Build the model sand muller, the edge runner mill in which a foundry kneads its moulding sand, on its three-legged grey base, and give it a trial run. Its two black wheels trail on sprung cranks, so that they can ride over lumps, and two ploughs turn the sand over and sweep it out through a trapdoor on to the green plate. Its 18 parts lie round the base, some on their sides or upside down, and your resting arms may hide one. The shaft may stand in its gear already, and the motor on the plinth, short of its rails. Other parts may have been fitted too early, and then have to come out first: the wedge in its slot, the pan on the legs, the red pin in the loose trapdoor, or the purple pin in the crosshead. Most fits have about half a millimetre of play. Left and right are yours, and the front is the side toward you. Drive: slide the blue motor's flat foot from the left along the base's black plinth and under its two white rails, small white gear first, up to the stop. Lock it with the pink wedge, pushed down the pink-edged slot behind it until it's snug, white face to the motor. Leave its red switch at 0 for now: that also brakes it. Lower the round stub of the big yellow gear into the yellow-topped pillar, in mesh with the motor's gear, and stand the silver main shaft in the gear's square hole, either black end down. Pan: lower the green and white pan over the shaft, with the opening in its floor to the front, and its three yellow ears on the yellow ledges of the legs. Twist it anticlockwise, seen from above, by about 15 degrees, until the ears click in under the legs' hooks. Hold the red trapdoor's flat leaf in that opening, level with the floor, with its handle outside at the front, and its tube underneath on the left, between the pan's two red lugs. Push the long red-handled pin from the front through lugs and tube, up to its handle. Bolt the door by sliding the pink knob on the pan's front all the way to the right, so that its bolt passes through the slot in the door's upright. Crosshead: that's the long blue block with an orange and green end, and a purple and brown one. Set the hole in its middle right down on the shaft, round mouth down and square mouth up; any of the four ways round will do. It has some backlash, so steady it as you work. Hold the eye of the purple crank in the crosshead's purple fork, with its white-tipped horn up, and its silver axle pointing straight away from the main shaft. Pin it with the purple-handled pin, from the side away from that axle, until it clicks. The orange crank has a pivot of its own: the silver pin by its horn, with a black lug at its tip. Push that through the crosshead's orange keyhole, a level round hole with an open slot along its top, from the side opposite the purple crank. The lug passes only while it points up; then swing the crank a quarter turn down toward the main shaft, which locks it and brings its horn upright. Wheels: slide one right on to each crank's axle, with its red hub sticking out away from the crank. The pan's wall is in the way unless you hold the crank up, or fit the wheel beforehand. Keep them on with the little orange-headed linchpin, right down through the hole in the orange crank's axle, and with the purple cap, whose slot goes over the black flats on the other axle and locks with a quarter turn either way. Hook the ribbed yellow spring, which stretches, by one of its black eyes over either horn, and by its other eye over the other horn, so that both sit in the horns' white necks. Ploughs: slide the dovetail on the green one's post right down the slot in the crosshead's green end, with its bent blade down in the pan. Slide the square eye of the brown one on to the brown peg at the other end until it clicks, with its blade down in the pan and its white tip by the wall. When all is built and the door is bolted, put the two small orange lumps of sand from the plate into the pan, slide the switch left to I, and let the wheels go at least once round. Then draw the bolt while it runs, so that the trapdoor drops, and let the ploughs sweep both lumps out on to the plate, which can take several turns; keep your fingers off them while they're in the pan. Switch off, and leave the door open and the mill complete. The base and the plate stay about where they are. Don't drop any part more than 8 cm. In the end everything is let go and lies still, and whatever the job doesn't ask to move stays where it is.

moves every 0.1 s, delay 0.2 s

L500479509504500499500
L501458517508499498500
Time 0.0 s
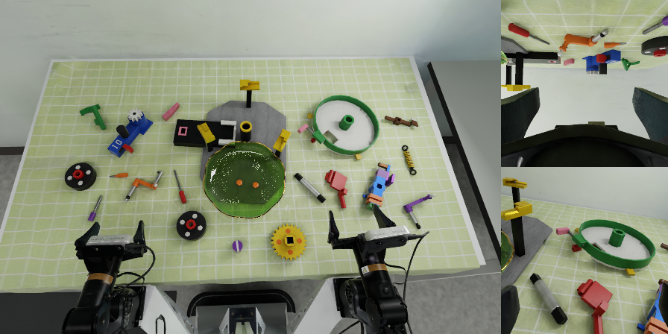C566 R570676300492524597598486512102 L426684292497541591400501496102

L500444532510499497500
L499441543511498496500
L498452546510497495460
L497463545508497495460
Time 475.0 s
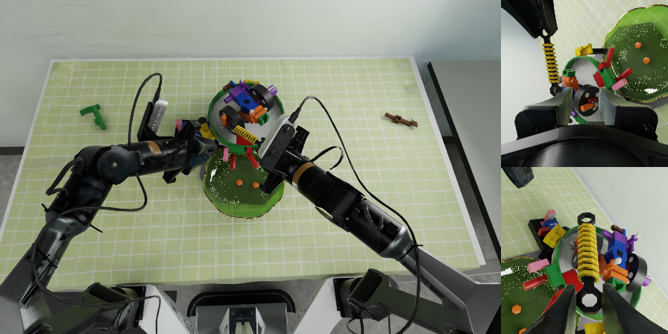C566 R511639326451551571553452570018 L484640323562563546455577455028

R502482534495519514490 L474510504522504512500
R501490535495518513490 L473511503521504513500
R500494536494518513490 L473512503521503514500
R499503537494518513490 L472512502520503515500
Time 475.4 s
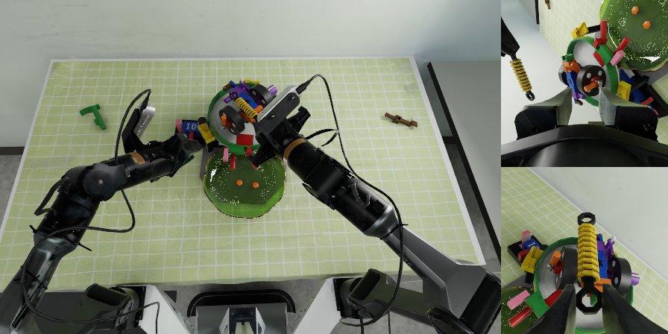C566 R510633337459549577573467560018 L475643323558558557443579478028

R499509538494518513490 L472513502519502516500
R499517536494517512490 L473513501517501516500
R498521534494516511490 L475513500515501515500
R499519528495513509490 L479511500512500512500
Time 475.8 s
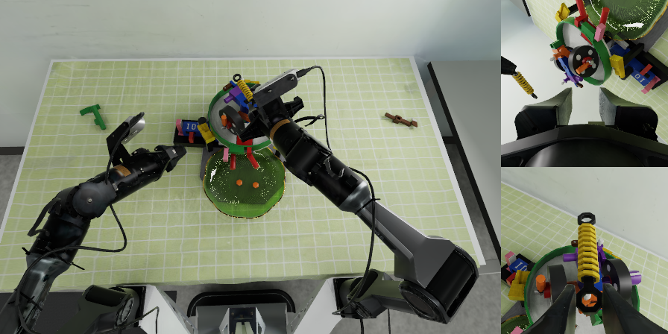C566 R508636349467550580587483546018 L466646323551554568430571496028

R499521526496512509490 L479511499512500513500
R499523526497512509490 L478512499512500514500
R499519523498510508490 L480512499510500513500
R499517516499506505490 L478514498510499515500
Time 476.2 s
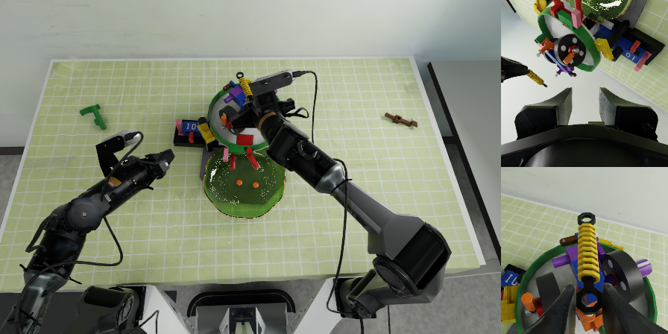C566 R506647358475554580594495533018 L459648322543550575420560507028

R500515510501503503490 L474516496511499518500
R500507506 L470518494512498520500
R501503504 L468520494512498522500
R502499502 L471519494510498521500
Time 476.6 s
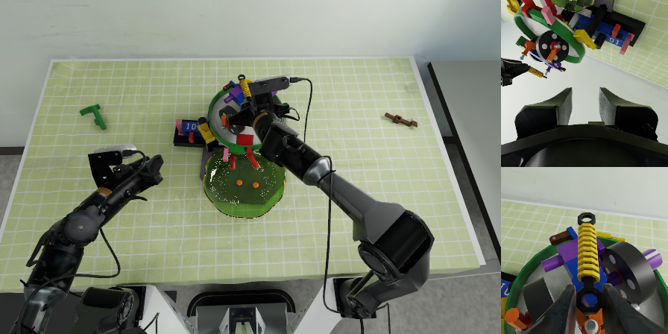C566 R505654363478555580597501526018 L451652321535547581411543513028

R502497501 L474518494508498519500
R502497501 L478515494506498516500
R502497501 L486511496503498510500
R502497501 L489510497502498509500
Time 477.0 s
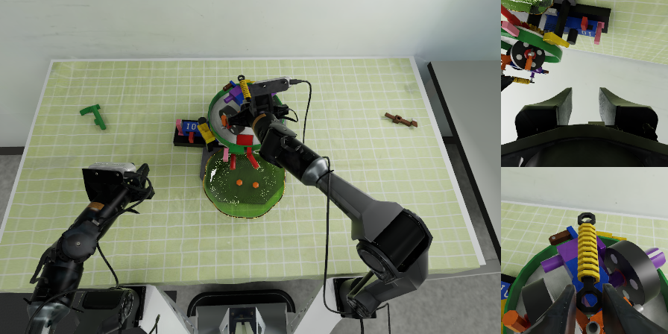C566 R505655363478554581597502525018 L442657319523544587403521515028

R502497501 L489510497501498507500
R501498501 L489511496501498508500
R501498500 L491511496501499508500
R500498500 L491510497501499508500
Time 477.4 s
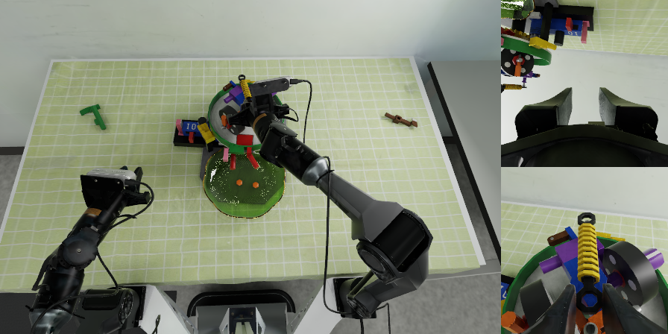C566 R505655364478554581597502525018 L439659317517543588402512514028

L490510497501499508500
L490510497501499508500
L492509497500499506500
L495507498500499503500
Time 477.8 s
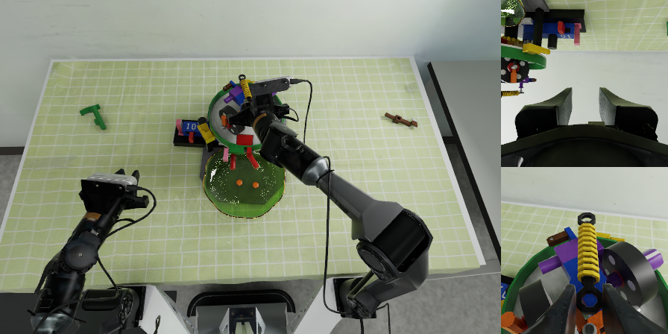C566 R506655364478554581597502525018 L436660316514543589401504513028

L497505499
L498505499
L498506499
L498506500
